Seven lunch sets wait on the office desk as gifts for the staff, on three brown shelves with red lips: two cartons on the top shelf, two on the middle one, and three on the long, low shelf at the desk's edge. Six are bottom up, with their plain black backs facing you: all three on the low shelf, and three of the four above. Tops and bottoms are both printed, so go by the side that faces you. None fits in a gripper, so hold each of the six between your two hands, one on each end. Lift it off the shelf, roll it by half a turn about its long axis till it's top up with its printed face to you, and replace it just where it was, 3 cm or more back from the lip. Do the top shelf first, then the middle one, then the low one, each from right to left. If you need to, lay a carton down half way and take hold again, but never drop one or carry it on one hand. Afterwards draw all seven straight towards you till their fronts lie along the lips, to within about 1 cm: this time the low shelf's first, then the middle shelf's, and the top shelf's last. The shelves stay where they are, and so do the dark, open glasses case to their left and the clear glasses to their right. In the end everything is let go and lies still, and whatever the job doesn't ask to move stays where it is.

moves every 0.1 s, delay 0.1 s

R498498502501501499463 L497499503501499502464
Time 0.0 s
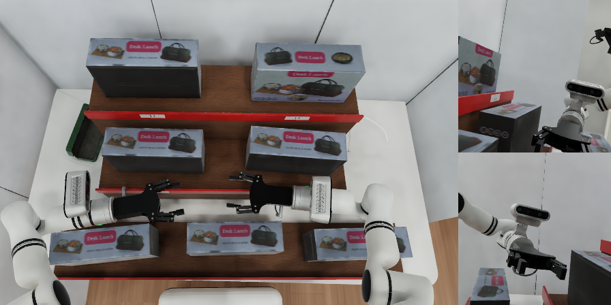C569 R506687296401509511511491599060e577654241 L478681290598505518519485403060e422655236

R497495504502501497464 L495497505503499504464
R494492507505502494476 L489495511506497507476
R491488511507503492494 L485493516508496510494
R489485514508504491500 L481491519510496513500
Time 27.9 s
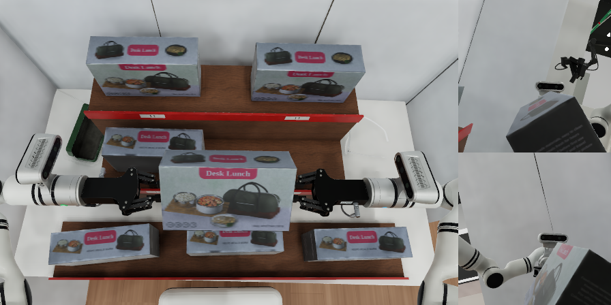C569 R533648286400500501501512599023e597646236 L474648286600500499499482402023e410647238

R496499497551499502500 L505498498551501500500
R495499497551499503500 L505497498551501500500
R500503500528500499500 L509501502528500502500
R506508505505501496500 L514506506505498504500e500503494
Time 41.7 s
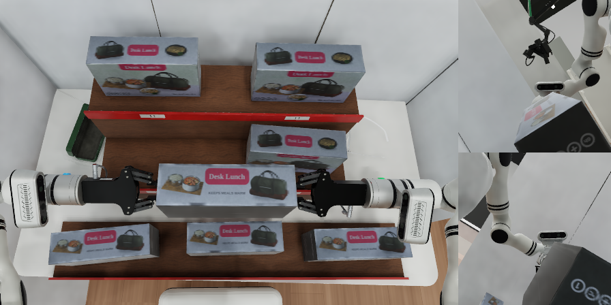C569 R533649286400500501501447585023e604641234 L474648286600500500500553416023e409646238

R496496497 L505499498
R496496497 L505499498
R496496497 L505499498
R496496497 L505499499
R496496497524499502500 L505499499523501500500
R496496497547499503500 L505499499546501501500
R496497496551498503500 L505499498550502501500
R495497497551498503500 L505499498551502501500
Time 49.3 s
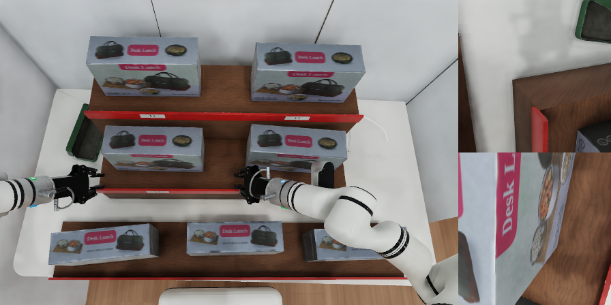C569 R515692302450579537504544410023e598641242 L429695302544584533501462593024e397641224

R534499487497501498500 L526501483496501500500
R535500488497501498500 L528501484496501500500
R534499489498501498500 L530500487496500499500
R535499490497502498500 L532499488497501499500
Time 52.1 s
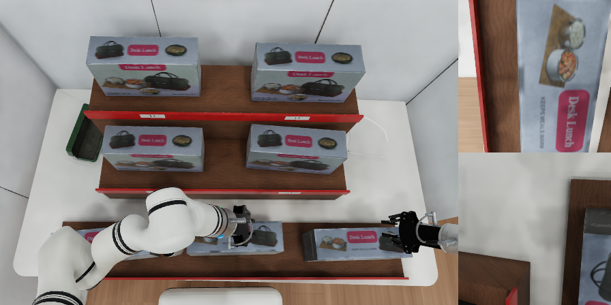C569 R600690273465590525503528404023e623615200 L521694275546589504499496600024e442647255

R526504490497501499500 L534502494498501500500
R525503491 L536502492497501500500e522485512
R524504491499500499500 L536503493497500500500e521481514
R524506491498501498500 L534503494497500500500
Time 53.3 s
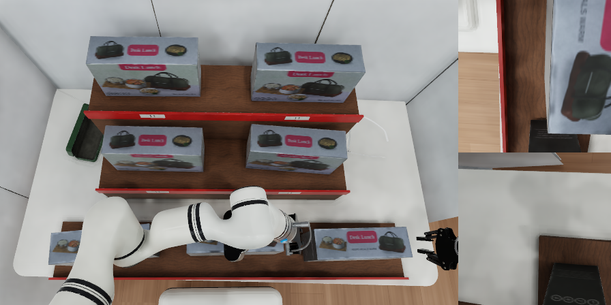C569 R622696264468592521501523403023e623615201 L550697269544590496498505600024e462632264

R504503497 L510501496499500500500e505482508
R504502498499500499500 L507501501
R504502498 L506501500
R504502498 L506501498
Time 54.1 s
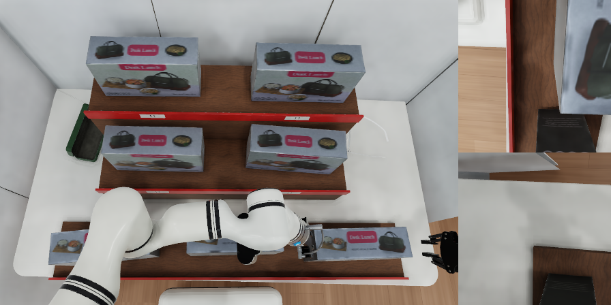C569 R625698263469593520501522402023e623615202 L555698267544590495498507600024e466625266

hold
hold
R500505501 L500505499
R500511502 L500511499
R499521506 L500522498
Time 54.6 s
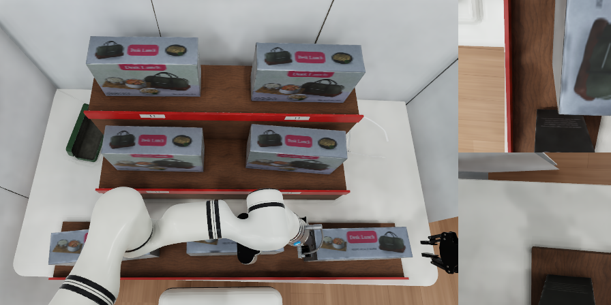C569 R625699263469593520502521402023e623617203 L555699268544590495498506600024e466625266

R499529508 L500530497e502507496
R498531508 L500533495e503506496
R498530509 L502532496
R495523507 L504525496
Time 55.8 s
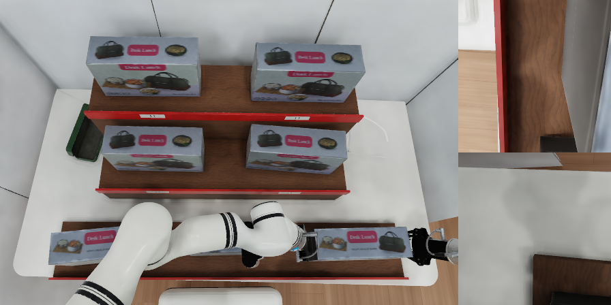C569 R621717267469593520502522402023e620626207 L558718266543590495498506600024e472627262

R479476500499497509500 L516470497499500494500e497481510
R478468501500497511500 L514463499500500493500e492476514
R477463501500496512500 L512459500501500492500
R475461501500496513500 L509457501500500491500
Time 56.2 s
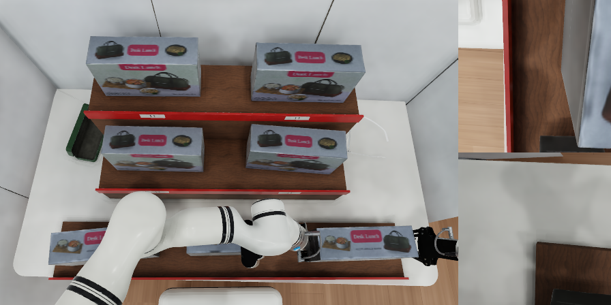C569 R620709267464591519502521402023e621623208 L558709265544590494498507600024e470621266

R472460502500496513500 L506457502500500491500
R470461501500496513500 L503457502500499491500
R470461500500496513500 L502458501500500490500
R468462501500496513500 L499459502501500490500
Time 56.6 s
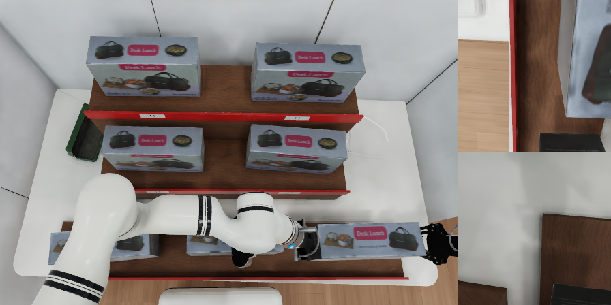C569 R616696267454587518502521402023e623618211 L554696266549587494499507600024e461615271

R466463502501495513500 L497460503501499489500
R464465502501495514500 L494461503501500488500
R464466501500496514500 L492462504500500488500
R463468502500496514500 L491463505500500487500
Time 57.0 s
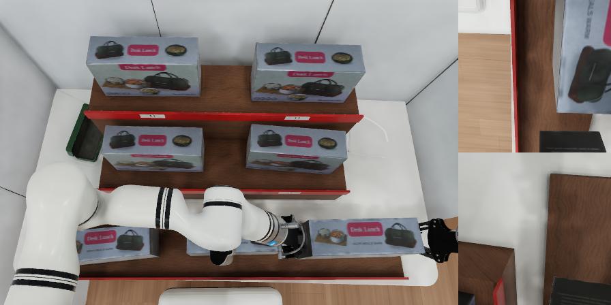C569 R607684268442580516501521402023e624616213 L545685267555583495499507600024e447611274

R462470502501495514500 L489465505501499486500
R461472502501495515500 L487467505501499486500
R460475502501495515500 L485469505501500486500
R459477503501495515500 L483471505500499485500
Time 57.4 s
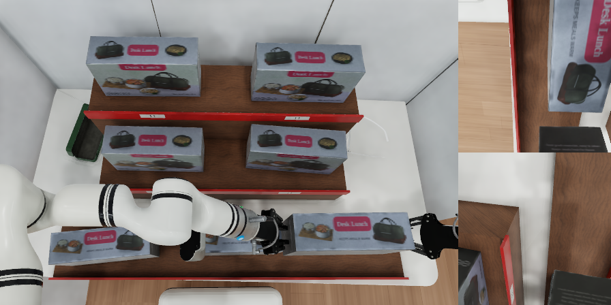C569 R595675270429569514500521402023e623617216 L533675269565575495501506600024e426612270

R459478502501495515500 L481473504500498484500e453518474
R458479502501495515500 L480476504500498484500e456521468
R458481502501495515500 L478478504499498485500
R458482502502495516500 L477480504499498485500
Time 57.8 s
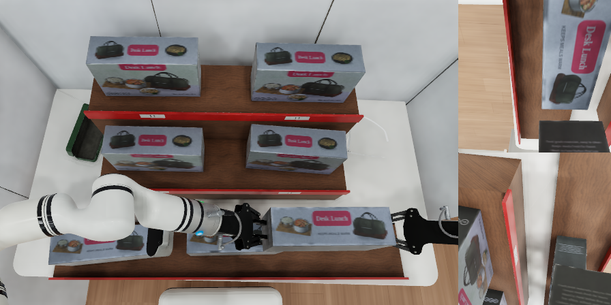C569 R584670271420558512500520402023e622621218 L522671271575566495501506600024e409617261

R458483502502495516500 L477481503499498485500
R458484501501495515500 L476484502498498485500
R458485500501495515500 L475485501498498485500e485529457
R458486500501495515500 L475486499497499484500e492530459
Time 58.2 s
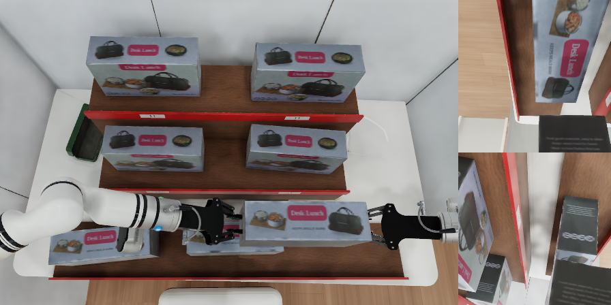C569 R570667273410544510499520402023e619627220 L509667273585552496502505600024e396625245

R459487500501495514500 L476487498497499484500
R460488500502496514500e490515505 L476486498498499484500
R461488500501496514500e489515505 L475486498499500483500
R461488499500496514500 L476486498498500482500
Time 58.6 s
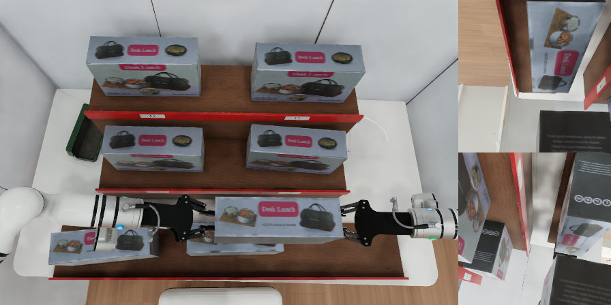C569 R556665274404528507499521402023e615634222 L496664275593535497502505600024e393634231

R462489500501496513500 L476488499499500483500
R475492499501497509500 L488490498499500489500
R478492498501497508500 L491491497499500491500
R476492498501497508500 L488490498500501489500
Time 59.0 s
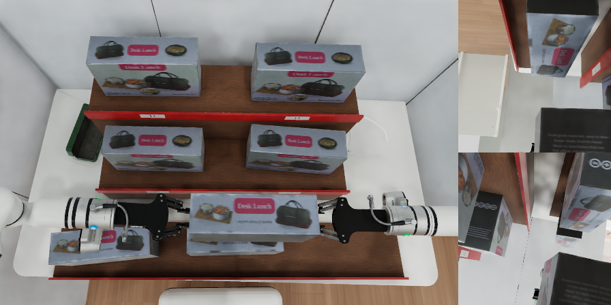C569 R545663275401515504499521402023e610640224 L486663276598520498501506600024e395639226

R476492498501497508500 L488491498500501489500e510512501
R483493498501498506500 L494491498501501492500e508510501
R485495498500498505500 L496494498501501494500
R485495498500498505500 L496495498500501494500
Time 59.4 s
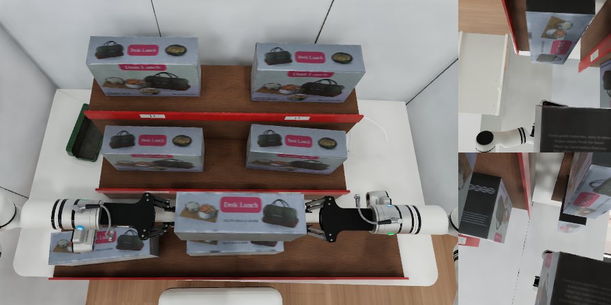C569 R538662275400506503499521402023e606643225 L479662276600509498501506600024e397641226

R487495499501498504500 L497493498500501494500
R489495499501498504500 L499493498501501494500
R489495499501498504500 L499494498501501495500
R489495498501498503500 L499495498500501495500
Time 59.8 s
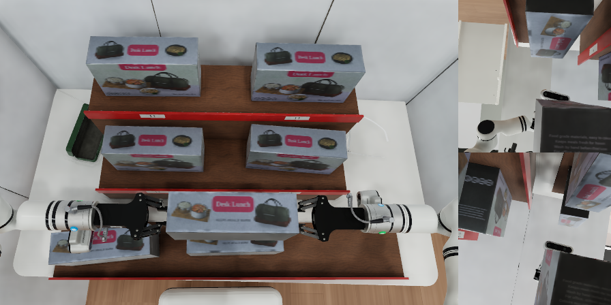C569 R535661276400503502499521402023e604645226 L477661276600504499501507600024e398642227

R490495498501498503500 L499495498501501495500
R490496498501498503500 L500495498501502496500
R493496498500498502500 L503495498501502497500
R495496498 L505495498
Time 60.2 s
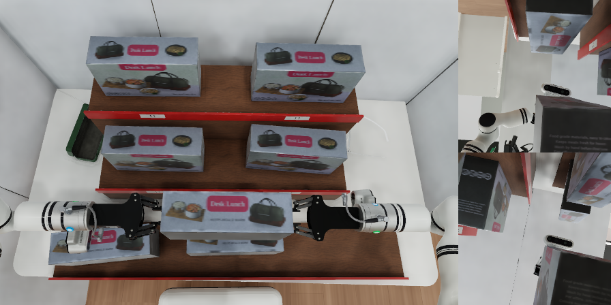C569 R533661276400501501499521402023e603646227 L474661276600501499501507600024e399643228

R496497498 L505495498
R496497497 L505495498
R496497497 L506495497
R496497497 L506496497
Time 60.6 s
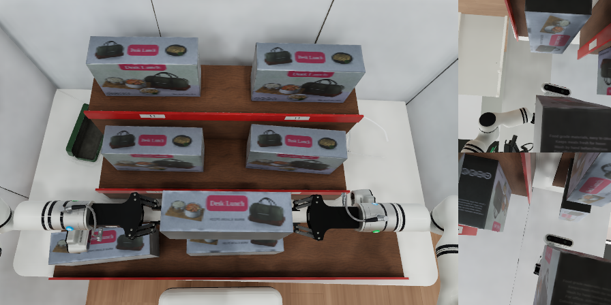C569 R533660276400500501499521402023e603646227 L474661277600501499501507600024e399643228

R496497497 L505496497
R496497497 L505495498
R496497497524499502500 L506495498523501499500
R496497498546499503500 L506496497546501499500
R495497497550499503500 L505496497551501499500
R495498497551499503500 L505496497551501499500
R495498497551498503500 L505496497551501499500
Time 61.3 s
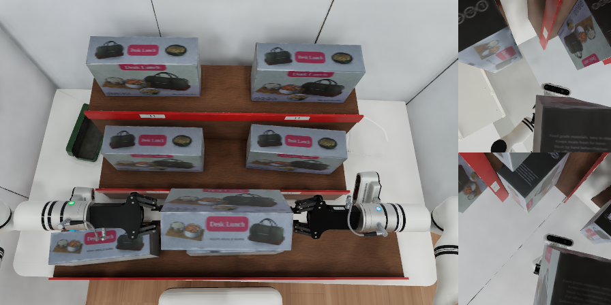C569 R533660276400500502499583444023e601648227 L474661277600501499501436577023e402646227

R496498498550498503500 L505497497550501499500e515513502
R495498498551499503500 L505497497550501499500e516513503
R496497498551500503500 L506497497551502500500
R496497498551499503500 L506496497551502500500
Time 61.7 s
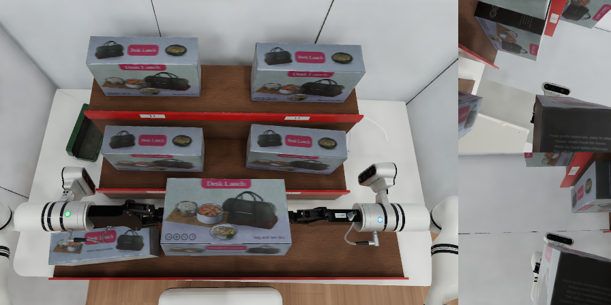C569 R533660276400500501500600510023e599649227 L474661277600500500500402519023e406649228

R496498498551499502500 L506497497551501500500
R495498498550499502500 L505497497551501499500
R495498497551499503500 L505497497551502499500
R496498498551499503500 L506497497551502500500
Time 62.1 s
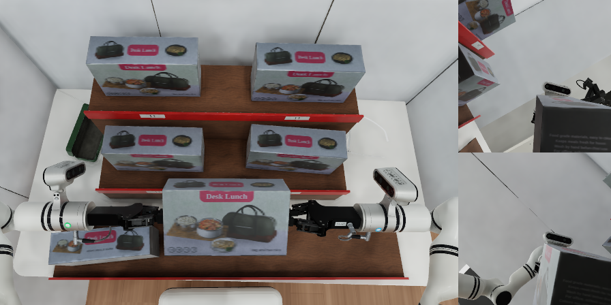C569 R533661276400500501501555584023e597651227 L474660277600500499500424435023e409651228

R496497498551499503500 L506497497551501500500
R496497498550499503500 L506498498551501500500
R495498498550499503500 L505498498551501500500
R503499498528499499500 L512499498527502503500
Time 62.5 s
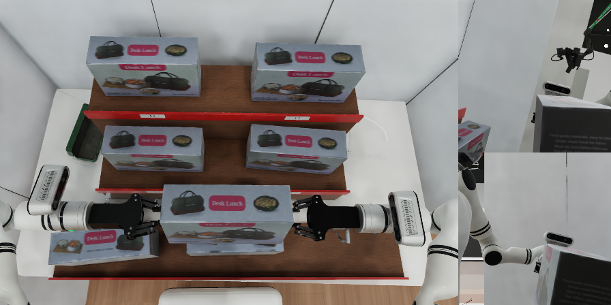C569 R533661276400500501501488599023e595651227 L474660276600500500500484401023e411652229

R512500498505500496500 L520501498504502506500
R521501498501501493500e521487495 L529502498501501508500
R527502498501501491500e525483494 L535502497500501510500
R530501498502501491500 L538500497501502511500
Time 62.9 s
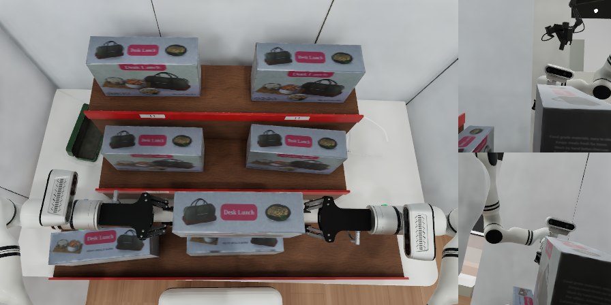C569 R540662275400508503501475597023e600649226 L481661276599512499500497400023e413654227

R529500497502501491500 L538499496501502511500
R529500496501501491500 L539499496501502510500
R529501497502501491500 L540498496501502510500
R530501497502501490500e521477495 L542496495501502510500
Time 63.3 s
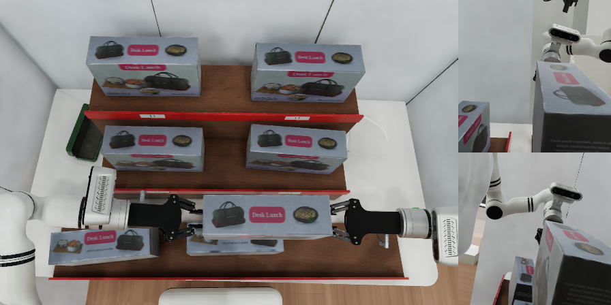C569 R554664275403523507501475597023e608642223 L494664275595532499500496400023e415655227

R531500496501501490500e521475494 L544495495502502509500
R529498496501501491500 L542494495502502507500
R527499496502500491500 L542494495502502507500
R528500495502500490500 L544495494501502508500
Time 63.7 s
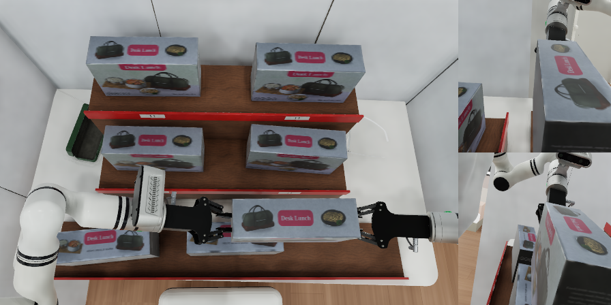C569 R570667273410541511500474597023e616632220 L509667273586551499501496400023e421654235

R526499495501501491500 L544494494502502507500
R525500494501501491500 L543494494502502506500
R525502494502500490500e511479490 L545494493502502505500e518485533
R525504495502500490500e510480490 L546496493502502505500e520483533
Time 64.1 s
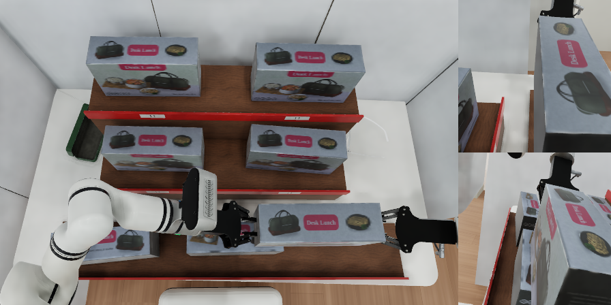C569 R582669272417555514500475597023e619626217 L521671272577564499501496400023e427652245

R523504495502501491500 L545497494502502505500
R521505495501501492500 L545498494501502505500
R519508494501500492500 L544502492501502504500
R517511495501499493500 L544506492501502503500e528481521
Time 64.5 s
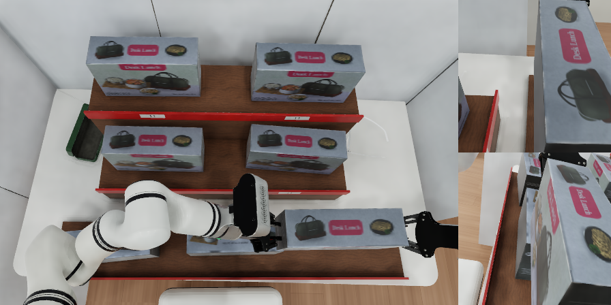C569 R595675270429568518500475597023e622620213 L533675270567575499502497400023e438645256

R516512494501499494500 L543506492500502503500e526477521
R513514496501500494500 L542505495501502502500
R512517496501500494500 L542508493501501501500
R509520496501500495500 L540512492500501500500e527486507
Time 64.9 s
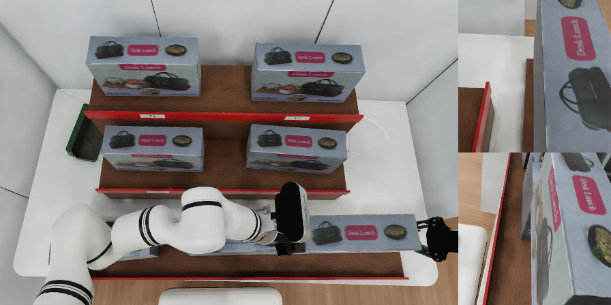C569 R606682268441578520499474597023e623619211 L544684268556583499502498400023e450638262

R506522497501500496500 L538514493500502500500e523483508
R502523498501499496500 L535514495500502499500
R501525499501499496500 L535516494500501498500
R497527499501499497500 L532519493500501498500
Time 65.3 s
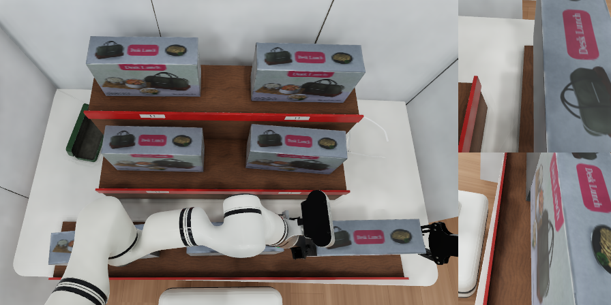C569 R616695268453586522498474597023e622622208 L553696267549587499502498400023e460633263

R495528499500500498500 L530520493500501498500e520490500
R491527499500500498500 L528519494499501497500e516488501
R488523500501499499500 L525513497500501496500
R486516500501499501500 L523509495500501495500
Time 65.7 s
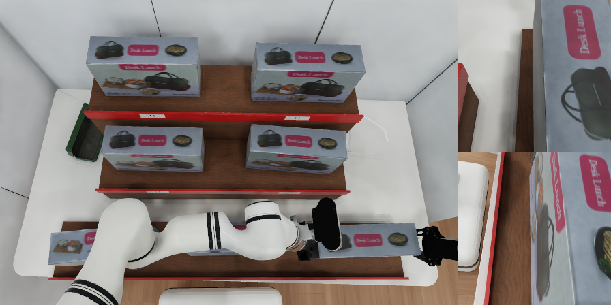C569 R620707267462590523498474597023e620626206 L557709267544590499502498400023e467632262

R484513499500499502500 L522506493500501495500
R483511500500499502500 L520503495500500495500e507493501
R482509500500498502500 L519501495500501494500e505490504
R482507501501498503500 L519497497500501494500
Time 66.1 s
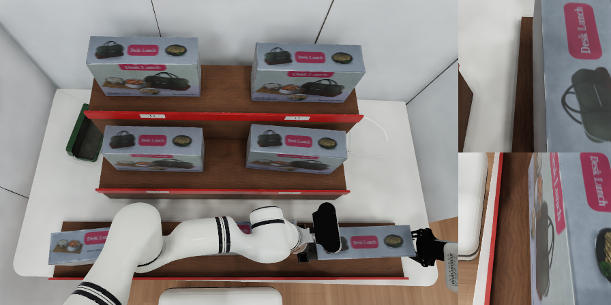C569 R620713267466591523498475597023e619628204 L558714266543590499502498400023e470631261

R481505501501499504500 L519496497500501494500
R482504500500499504500 L519496495499501494500
R481503500500498504500 L519496494499500494500e505493502
R481503500500498504500 L519496495499500494500e505491503
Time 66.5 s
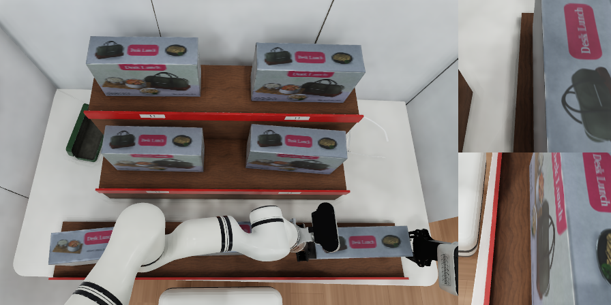C569 R621716267469592524499475597023e618630204 L558717266543590499502498400023e471630261

R480503500500498505500 L517495496500501494500
R480501500500497506500 L516495495500500494500
R479499500500497506500 L516494494499500495500
R479498500500498505500 L516493494499501495500e504497500
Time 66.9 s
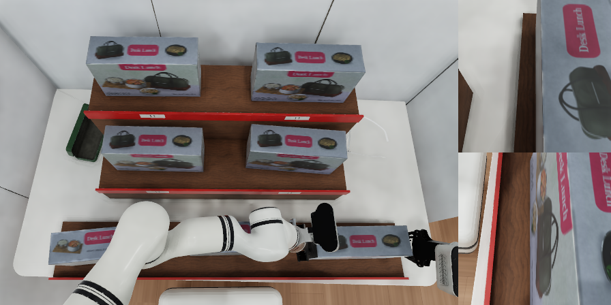C569 R621718267469592524498474597023e618631204 L559718267544590499502498400023e471628262

R479498500500498505500 L516493494499501495500
R479498500500497506500 L516492494499500495500
R479498500500497506500 L516492494500500495500
R479498500499498506500 L516492494500501495500
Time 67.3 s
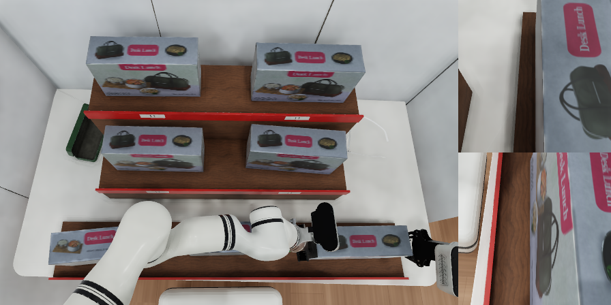C569 R621718267469592524498474597023e618631204 L559718267543590499502498400023e472628262

R479498500499498506500 L516492494499501495500
R479498500500498505500 L516492494499500494500
R479498499500498505500 L516492494499500494500
R491500499497498502500 L506496496497501497500
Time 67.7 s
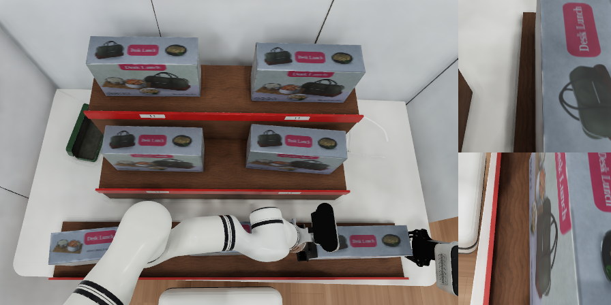C569 R621718267469592524499474597023e618630205 L559718267544590499502498400023e471628262

R504501499495500499500 L496501498495500500500
R510497499496499500500 L491497498496499500500
R516493499 L487493499
R514486502 L489485502500501499500e487484513
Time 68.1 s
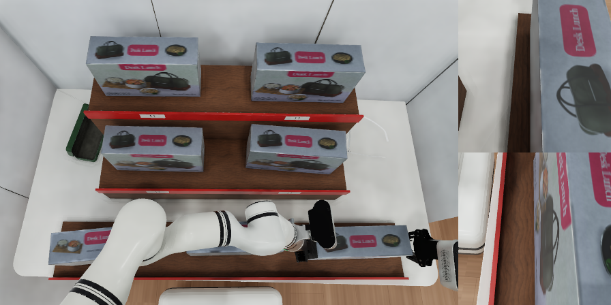C569 R623718266468593519497479598023e619629208 L557717266545589495502493400023e469627263

R508481504500500498500 L494478503501501498500e489479513
R507477504 L494470504502501498500
R507475503499500498500 L490469503
R505475503498500498500 L484471505
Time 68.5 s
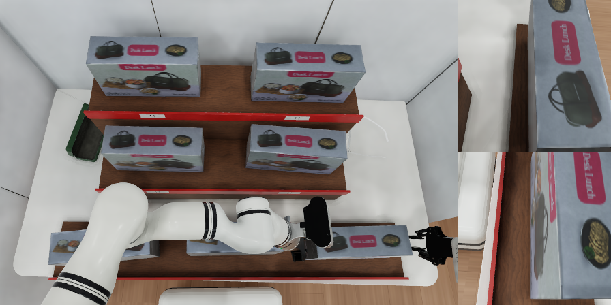C569 R627709267470594517498481598023e621624210 L553706266546589495500494400023e462619269

R502475504498499498500 L481472504
R498476504 L476476504
R494477503499500499500 L473480503
R487481502498500500500 L469486503500499502500
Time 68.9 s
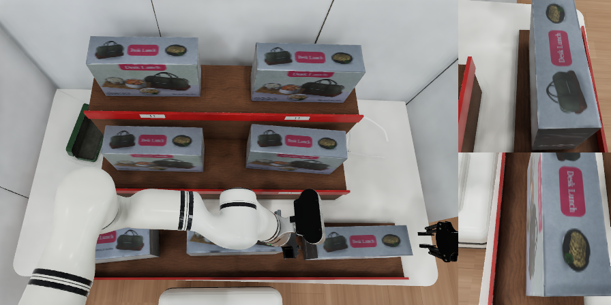C569 R627701268472595515497484599023e623620210 L545696267546588495500495400023e454613273

R482484501498500501500 L468490503
R475488501498500501500 L467495502499499502500
R472491501498499501500 L465499502
R469494500498499502500 L466502501499499502500e470504496
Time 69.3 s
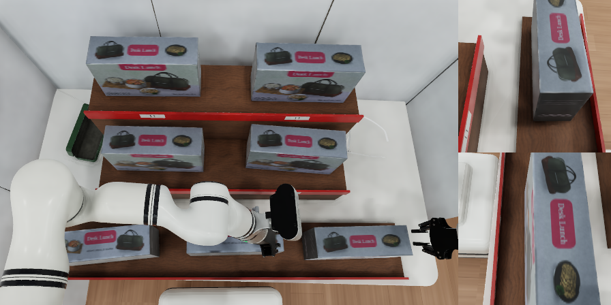C569 R616694269470595512498487599023e623618210 L531693268544590495501494400023e441609274

R467496500 L466503501e472505495
R466497500499499502500 L469502501
R466499499498499502500 L469502502500499501500
R466499500 L470501502
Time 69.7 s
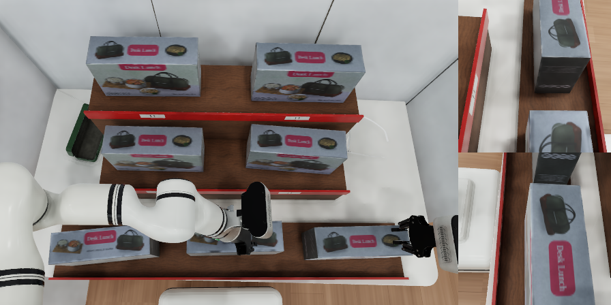C569 R603693269468594509499490600023e623619210 L517694269543590495501494400023e429610272

R466499500499499501500 L471500501
R466500501498499502500 L472499501
R466500501e495512510 L473498501
R466500501499499501500 L474498502
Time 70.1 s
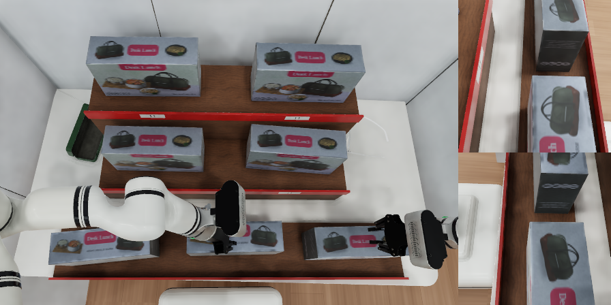C569 R590693270466594506499493600023e622622212 L507694269542591495501493400023e420609269

R465501500 L474499502
R465502501499499501500 L475499501e479503486
R466502501 L475500501500499501500e480504486
R466502502499499501500 L474502500
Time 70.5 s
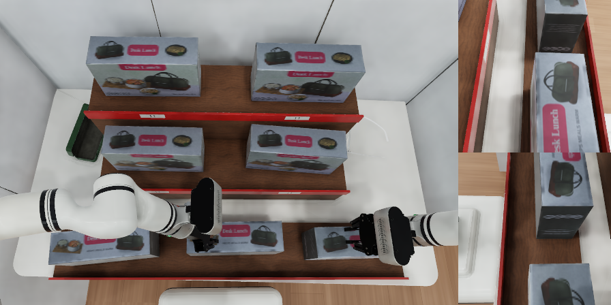C569 R574694270465594504499495600023e619627218 L495693271542591495502494400023e409608263

R465503501 L475502500
R465502501499499501500 L475503501
R465503501 L476504501
R479501501 L486503501
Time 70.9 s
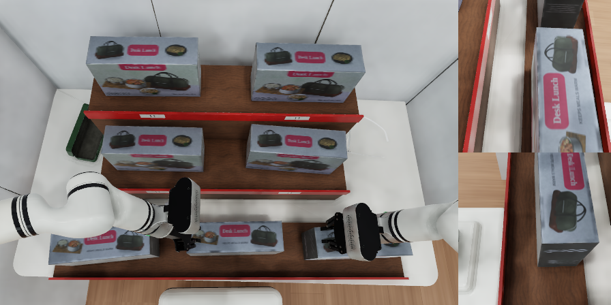C569 R560696271464593502500498600023e616630224 L485694271541591495501494400023e402608258

R482501501500499501500 L489503501
R480503501 L488503501
R478502500499499501500 L486504501
R487500501 L492502501
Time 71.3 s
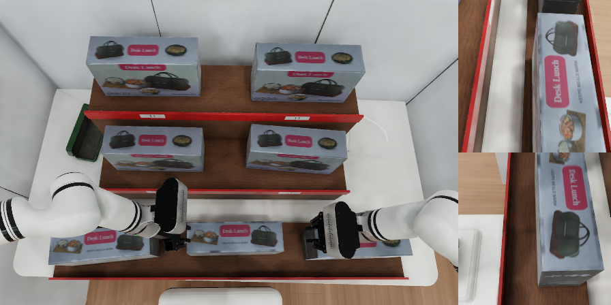C569 R553696271463593501499499600023e613633228 L480696271541591495501494400023e399608255

R490500501 L494502501
R490502500 L494503501
R489501500 L493503501
R491501501 L495502501
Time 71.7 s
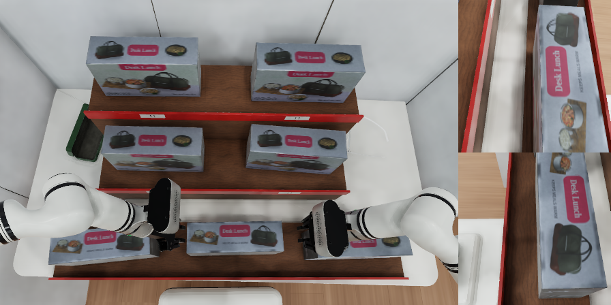C569 R549697271463593500499499600023e611634231 L478697271541591495502494400023e397608253

R492500501 L496501501
R492500500 L496501501
R493500500 L496502502e499505498
R493501500499499501500 L496502502e499506498
